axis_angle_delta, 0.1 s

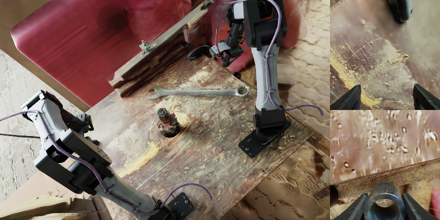R 362 -398 12, 3 34 -94, 97 -23 -5, 35. L 391 287 143, -2 -2 -100, 88 -47 -1, 54. Camera -88 85 751, 51 -12 -85, -57 -78 -24

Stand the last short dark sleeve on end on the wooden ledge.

right position: 0.1 0.8 -0.6; rotation: 0.34 -0.71 0.62 1.7; gripper: 0.0
left position: 0.0 0.0 0.0; gripper: 5.6
